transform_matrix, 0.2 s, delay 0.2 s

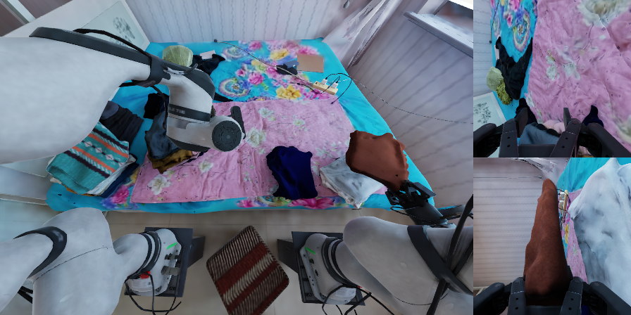R 279 -643 169, 98 21 -6, -6 -1 -100, 49. L 496 126 249, 70 26 -67, -63 -23 -74, 57. Camera 75 5 715, 48 3 -88, 3 -100 -2
right matrix: 0.213 -0.055 0.975 0.279 -0.977 -0.007 0.213 -0.643 -0.005 -0.998 -0.055 0.169; gripper: 0.049
left matrix: 0.346 -0.630 0.695 0.496 -0.938 -0.228 0.260 0.126 -0.006 -0.742 -0.670 0.249; gripper: 0.057

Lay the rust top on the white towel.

right matrix: 0.213 -0.028 0.977 0.272 -0.977 -0.001 0.213 -0.651 -0.005 -1.000 -0.028 0.139; gripper: 0.011
left matrix: 0.346 -0.631 0.695 0.496 -0.938 -0.227 0.261 0.126 -0.007 -0.742 -0.671 0.249
